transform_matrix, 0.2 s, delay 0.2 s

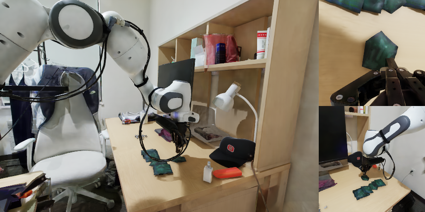R 700 -21 46, 8 9 -99, 13 99 10, 0. Camera 191 -551 390, 58 80 -16, 81 -59 2
matrix: -0.988 0.134 0.081 0.700 0.142 0.986 0.093 -0.021 -0.068 0.103 -0.992 0.046; gripper: 0.000

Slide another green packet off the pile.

matrix: -0.985 0.147 -0.092 0.610 0.138 0.985 0.100 0.044 0.105 0.086 -0.991 0.045
